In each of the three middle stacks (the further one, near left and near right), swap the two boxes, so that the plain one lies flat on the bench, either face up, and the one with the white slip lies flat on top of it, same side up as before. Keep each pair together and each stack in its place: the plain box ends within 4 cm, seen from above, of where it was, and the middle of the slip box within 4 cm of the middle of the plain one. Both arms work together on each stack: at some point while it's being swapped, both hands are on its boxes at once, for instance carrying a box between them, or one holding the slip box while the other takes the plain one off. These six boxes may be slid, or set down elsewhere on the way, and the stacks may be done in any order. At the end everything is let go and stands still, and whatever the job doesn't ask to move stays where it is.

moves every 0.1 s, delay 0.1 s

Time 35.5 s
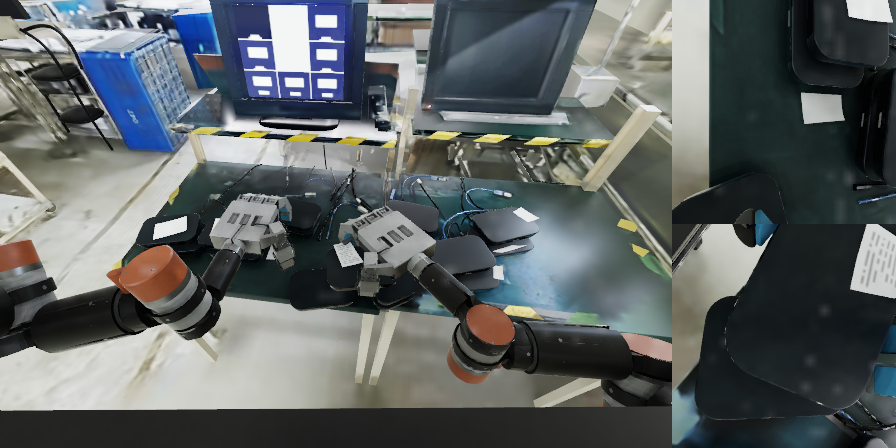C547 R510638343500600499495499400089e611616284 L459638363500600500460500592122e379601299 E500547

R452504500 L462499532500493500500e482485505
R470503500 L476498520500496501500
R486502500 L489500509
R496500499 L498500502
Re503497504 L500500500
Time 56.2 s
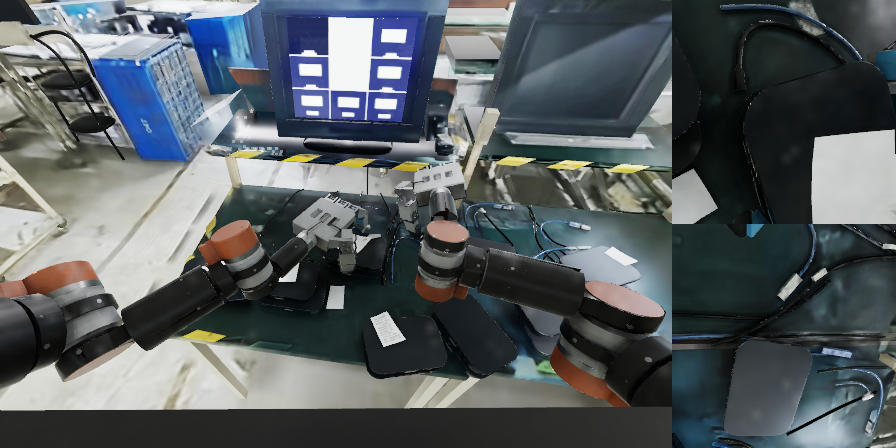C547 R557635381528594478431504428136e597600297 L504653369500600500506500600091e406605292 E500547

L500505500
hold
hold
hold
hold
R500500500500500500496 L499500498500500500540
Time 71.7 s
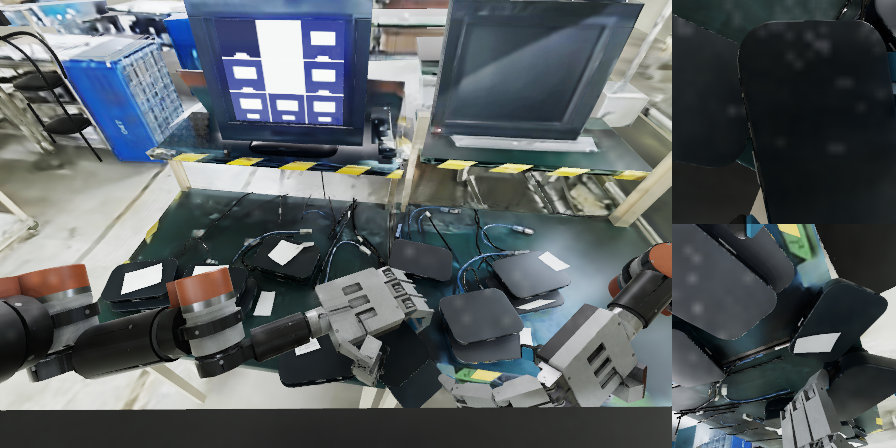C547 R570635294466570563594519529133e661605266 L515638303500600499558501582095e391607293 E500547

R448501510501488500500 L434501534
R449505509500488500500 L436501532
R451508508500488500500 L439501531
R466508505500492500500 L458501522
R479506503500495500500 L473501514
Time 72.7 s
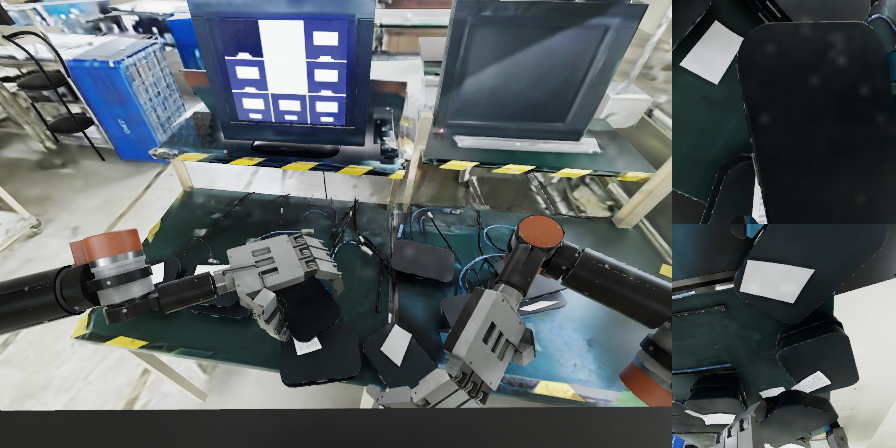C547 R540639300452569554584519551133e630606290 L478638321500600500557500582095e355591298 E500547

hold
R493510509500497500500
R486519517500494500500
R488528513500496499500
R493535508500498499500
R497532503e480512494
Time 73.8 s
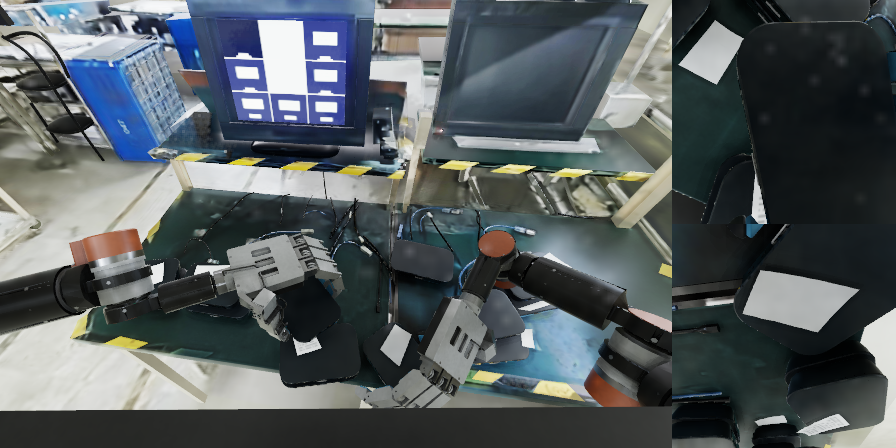C547 R535659306448569550580519556133e616610291 L478638321500600500557500582095e355591298 E500547

hold
hold
R499500499500500500460
R498500497500500500460
R498500497
R499500498
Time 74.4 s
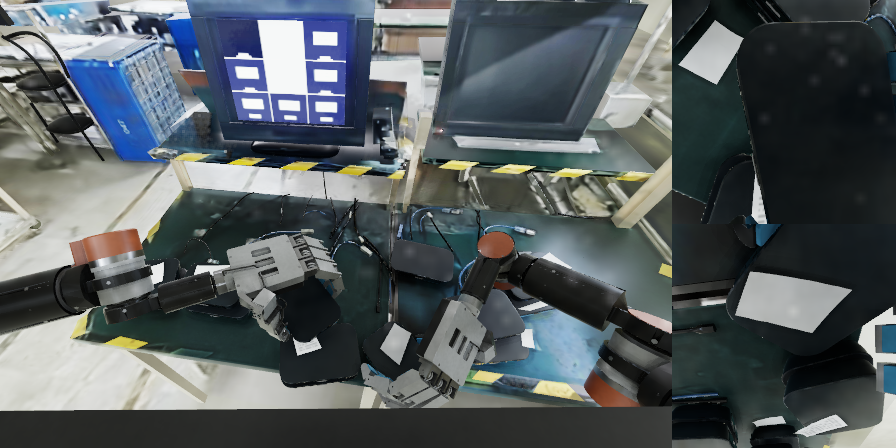C547 R534659305449569550580519556095e616610290 L478638321500600500557500582095e355591298 E500547

R499497499
R500494500e497504497
R500479501e500501499
R498465500
R508459499501501501500 L508500497
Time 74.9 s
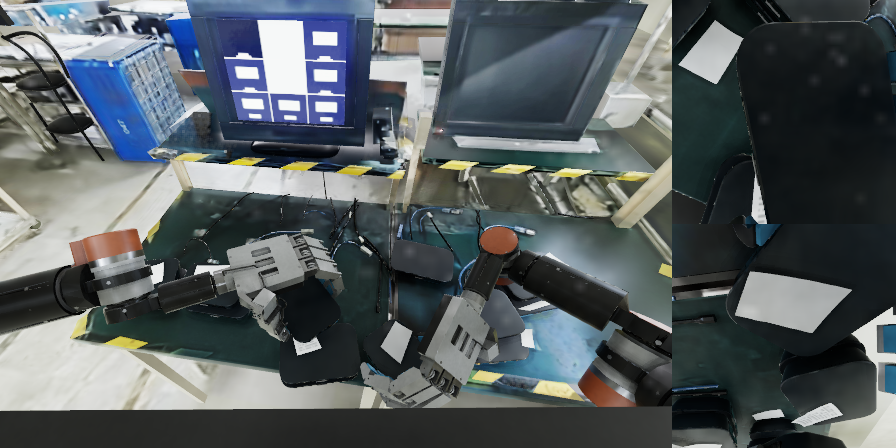C547 R534655304449570550581519556095e615611290 L478638321500600500557500582095e355591298 E500547

R516455497501503501500 L515500494501501500500e513509502
R535465493500507501500 L535500486501504500500
R552476488500510501500 L552500480500506500500
R560489486501512501500 L560499475500507500500
R564498485501513500500 L563501475500507500500
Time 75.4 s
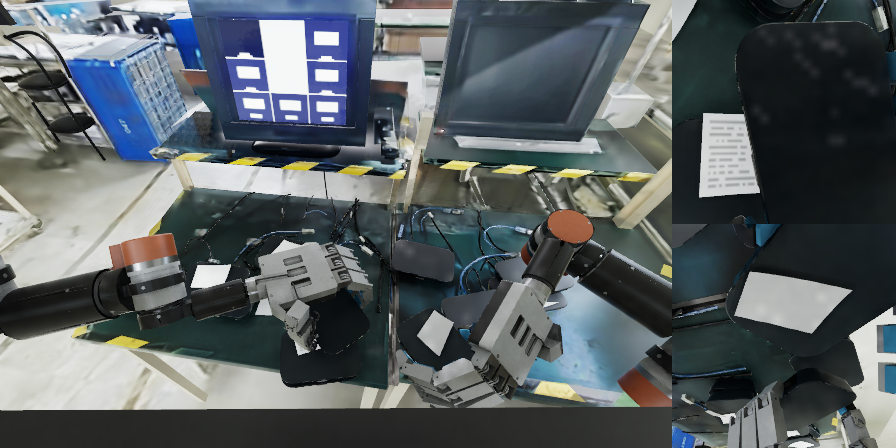C547 R552635300455569556587519546095e636610283 L495638314499600501562500578095e371595300 E500547

R563501484500512500500 L563506475500507500500
R561501485499512500500 L560511476500506500500
R544501490499509499500 L542511482500504499514
R528500493500505500500 L527509488500503500500
R513500497 L513505495500502500493
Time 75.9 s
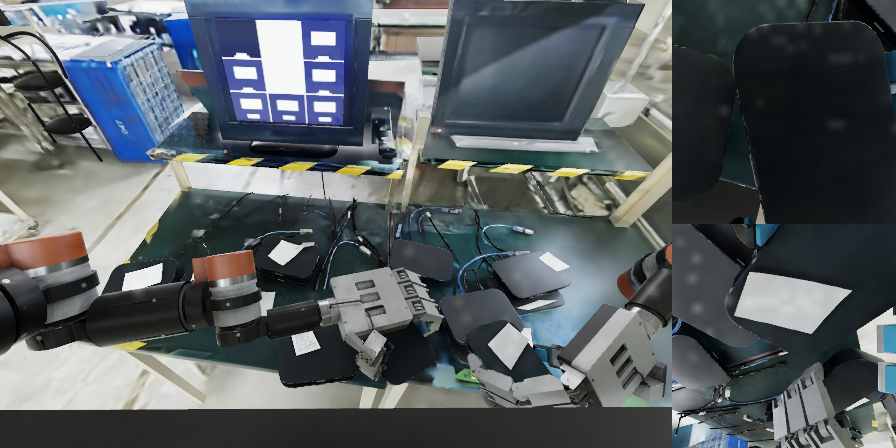C547 R580635293466569564594519528095e660611260 L523642303500600501570500572097e397598300 E500547

R503500499 L503500498500501500485
L500500500500500500495
hold
L500500500500500500495
L500500500500500500505
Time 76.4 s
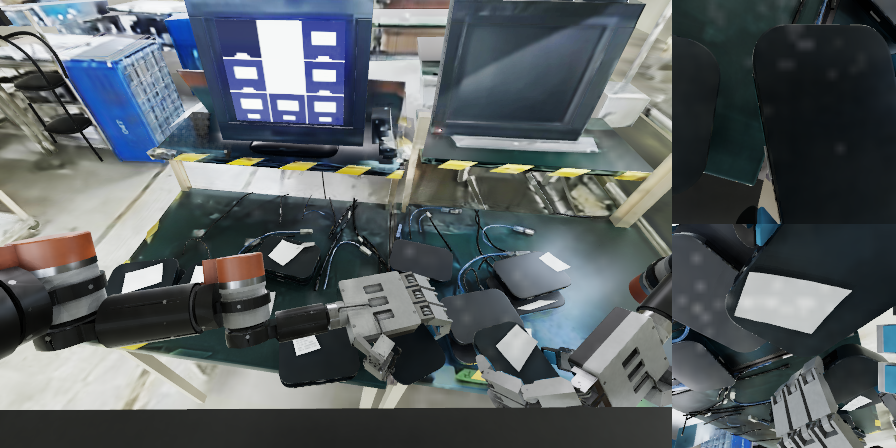C547 R582635292467569564594520527095e662610257 L525643302500600501571500571099e401598299 E500547

hold
L499509500
L498518499
L499528499499500500500
L500534499
L499531499
L500526499
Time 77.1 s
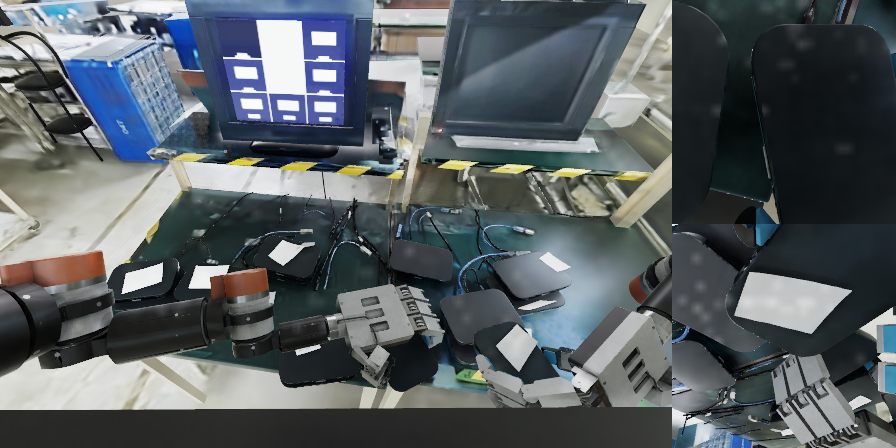C547 R582635292467569564594520527095e662610257 L525656302500600501571500571098e401604295 E500547

L500516499
L500508499
L500503500
hold
hold
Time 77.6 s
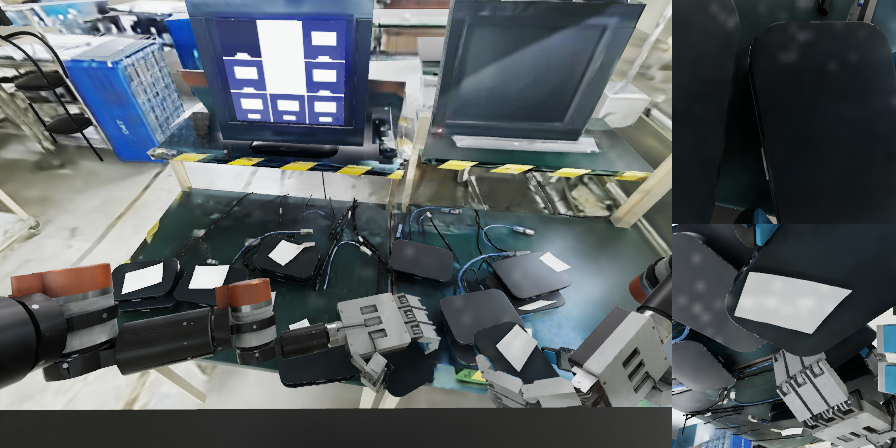C547 R582635292467569564594520527095e662610257 L525662302500600500571500571097e402607292 E500547

hold
L498500499500500500536
L495500498500500500536
L495499498500500500517
L496498498
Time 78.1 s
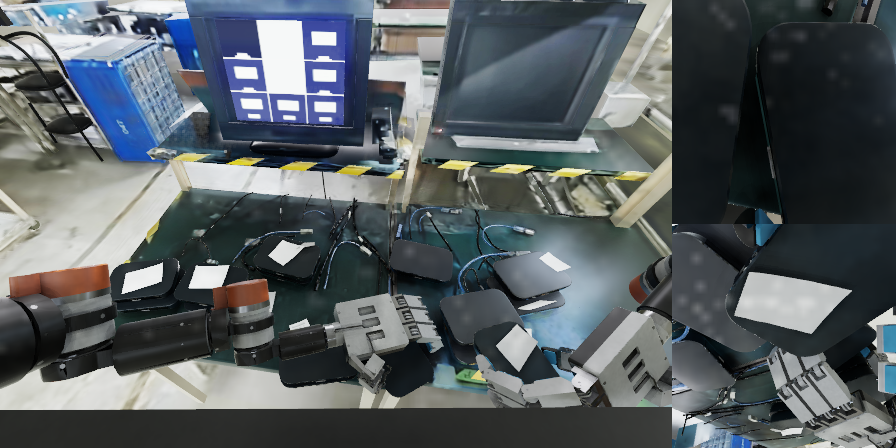C547 R582635292467569564594520527095e662610257 L524662302500600500571500571119e401607293 E500547

L498484499
L500471500
R496500501 L497461502
R493500503 L493455503500499500500
R478500508 L480462510500497500500
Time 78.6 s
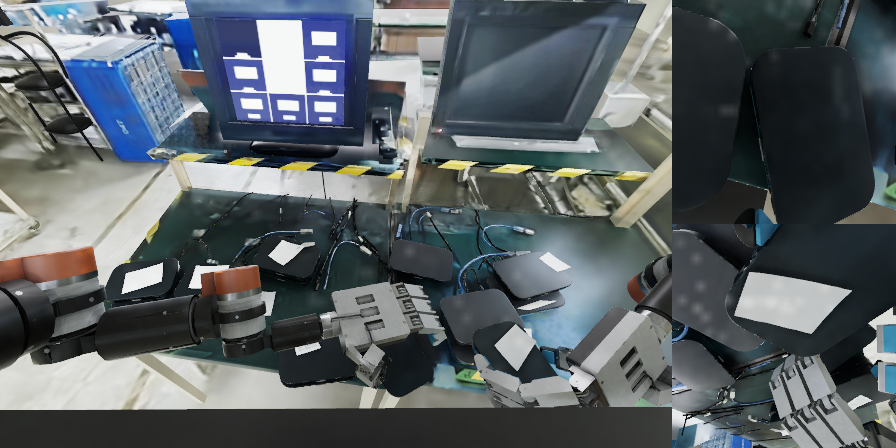C547 R581635292467569564594520527095e661610259 L522648301500600500570500571121e396602297 E500547

R464500512500498500500 L467468515500496500500
R453499515500497500500 L456484521501495500500
R445499519500497500500 L451496523501495500500
R443501519501497500500 L447501524500494501500
R442502519501497500500 L447500523500494500500
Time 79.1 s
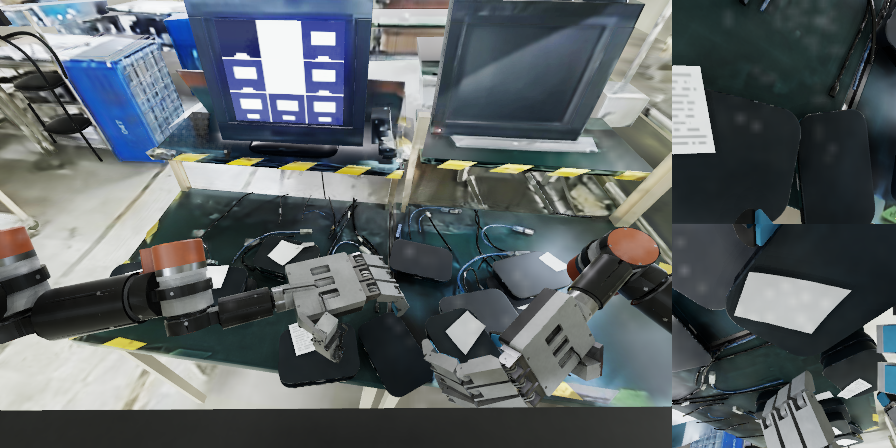C547 R558635301465569563593519530095e646613274 L501638311500600500564500577121e377596301 E500547

R446503516500497500500 L451501522500494500500
R450505515500497500500 L454501521500494501500
R465505511 L468500514500497500500
R479504507 L480500509500498500500
R491502503 L491500504
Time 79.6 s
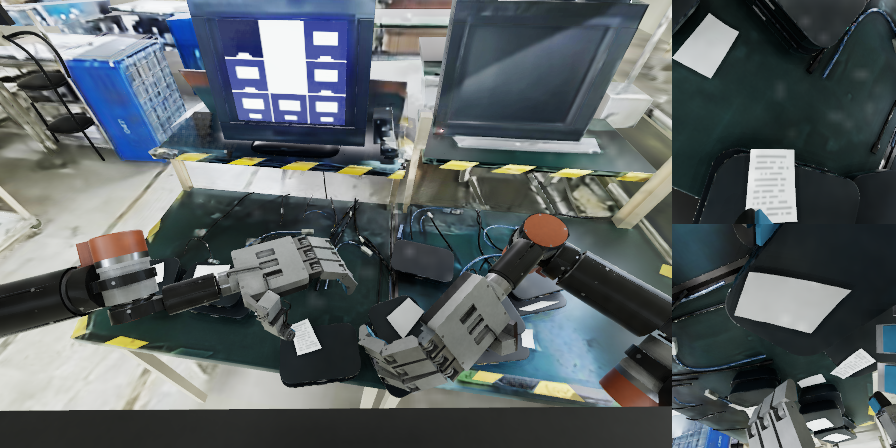C547 R534638309463569562592519534095e627612287 L479638320500600500557500582121e357593298 E500547

R498500500
hold
hold
R500510499
R500520499500499499500
R500527499
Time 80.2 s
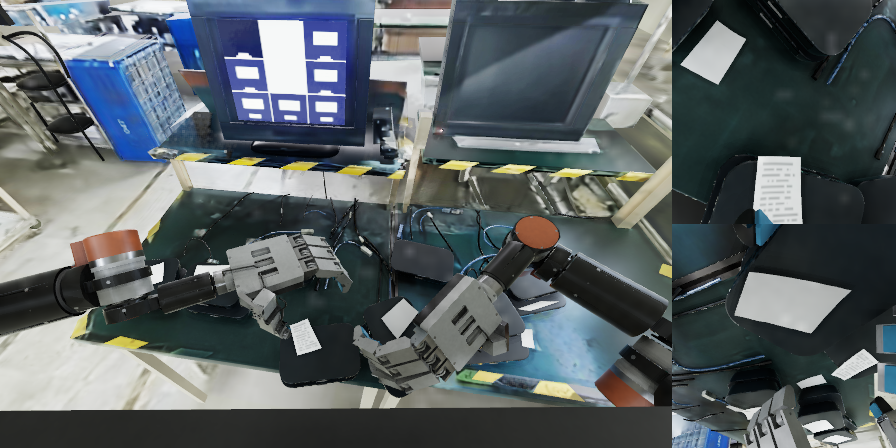C547 R533640309462569562592519534095e625612287 L478638321500600500557501582121e355592297 E500547

R500529499
R500520499
R500511499
R500505499
hold
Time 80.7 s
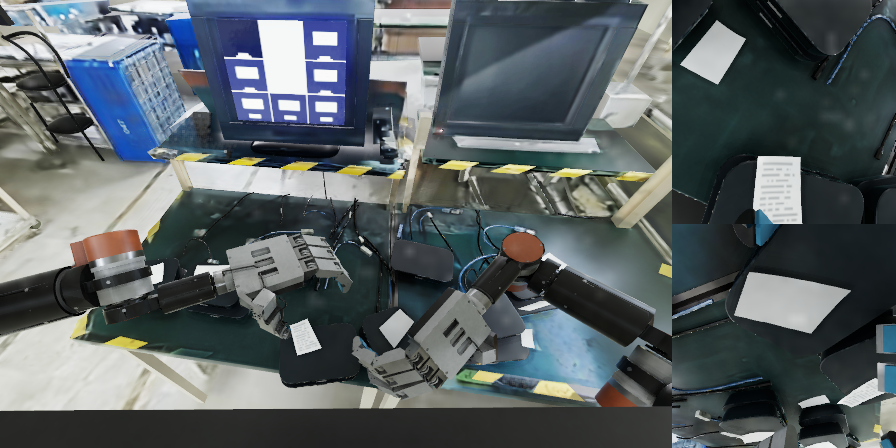C547 R533651309463569562592519535095e623615285 L478638321500600500557501582121e355592297 E500547

hold
hold
R501500501500500500540
R503500502500500500540
R503499502500500500517
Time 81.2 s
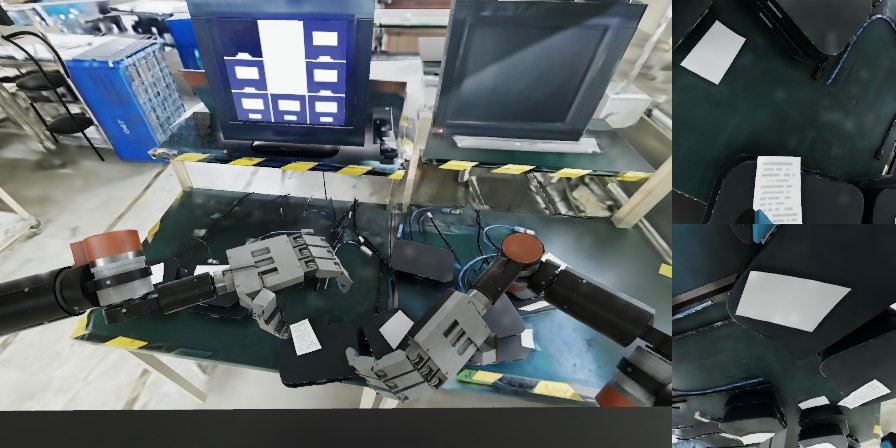C547 R533651309462569561592519535122e624615285 L478638321500600500557501582121e355592297 E500547

R502498502
R501485502
R501473501
R510462497 L494493500
R518453494 L488487500
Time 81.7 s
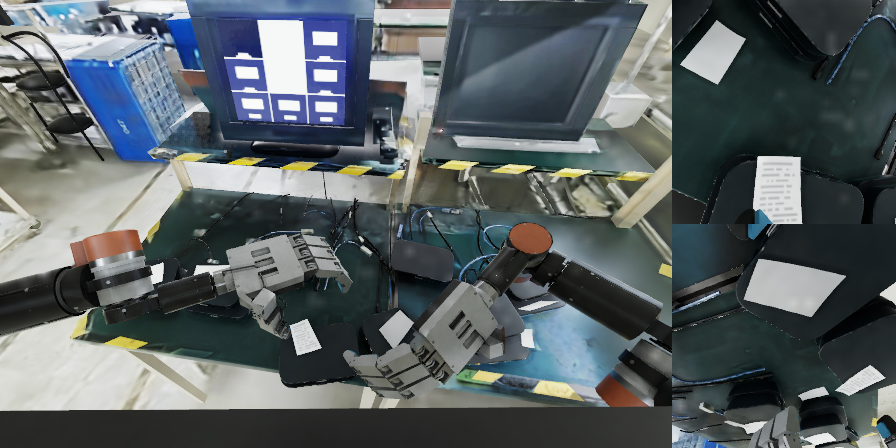C547 R535643309463570561592519535131e626613285 L477637321500600499557501582121e354591297 E500547

R536460489501502501500 L475482501
R553467483501504501500 L465478501
R561480480500504500500 L461485502
R562490479500503500500 L460493502
R562496479500503500500 L463498501501500500500
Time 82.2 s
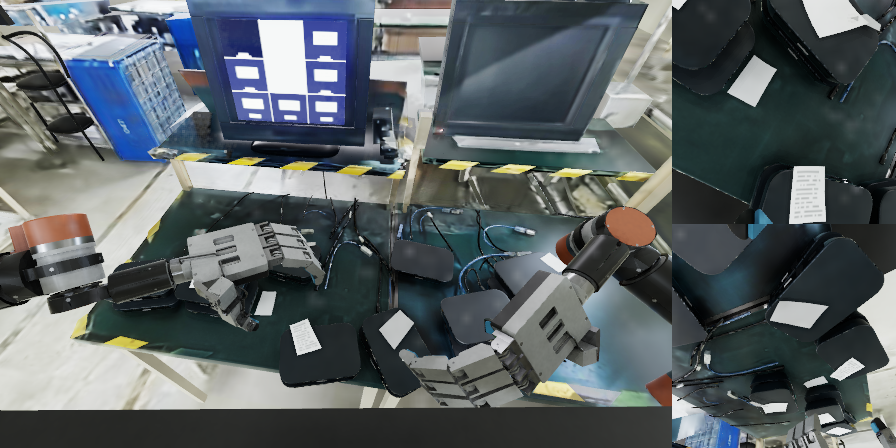C547 R556626302465569563593519531131e644610280 L463629321500600499557500582121e342580295 E500547

R558500480500504500500 L469500501
R542501486500503500500 L481500501
R527501492 L492500501
R512500496 L497500500
R503500499
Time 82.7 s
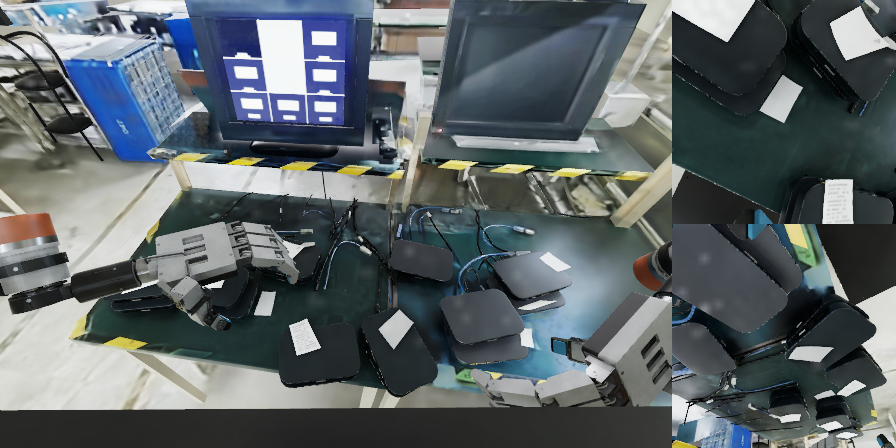C547 R582625292467569564594519527132e662608261 L450628321500600500557500582121e332573288 E500547

hold
hold
hold
hold
hold
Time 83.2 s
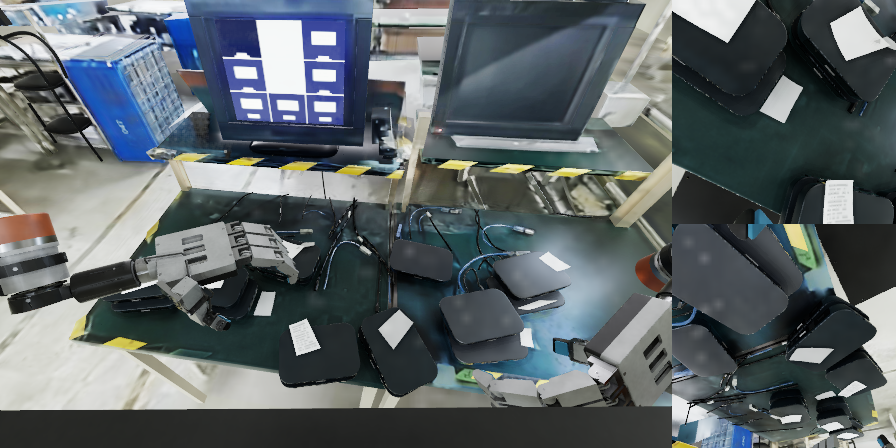C547 R582625292467569564594519527132e662608261 L450628321500600500557500582121e332573288 E500547

hold
hold
hold
hold
hold
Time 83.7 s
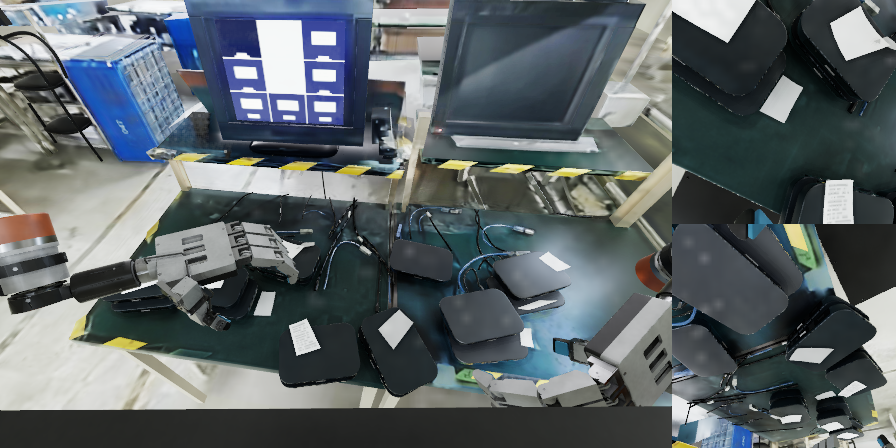C547 R582625292467569564594519527132e662608261 L450628321500600500557500582121e332573288 E500547

hold
hold
hold
hold
hold
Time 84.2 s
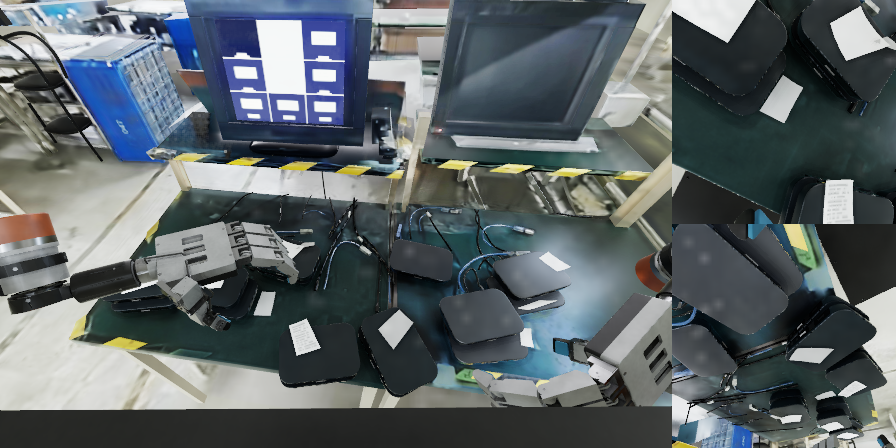C547 R582625292467569564594519527132e662608261 L450628321500600500557500582121e332573288 E500547

done
